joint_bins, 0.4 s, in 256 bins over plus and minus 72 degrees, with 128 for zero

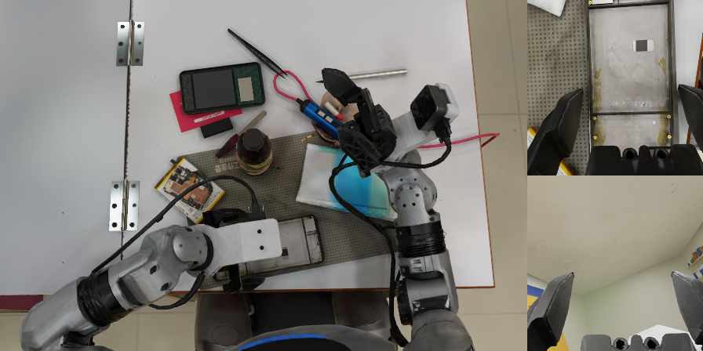R joints -23 -11 -4 8 76 15 61, 312 -88 246, 29 53 80, 93 2 -36, 83. L joints -41 55 -47 -42 -37 67 -36, 187 27 17, 3 -58 -82, -100 -4 -1, 82. Camera 88 27 905, 22 -3 -97, -14 -99 0

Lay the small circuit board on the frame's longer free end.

128 128 128 128 128 128 128 255 138 123 176 118 102 164 144 238
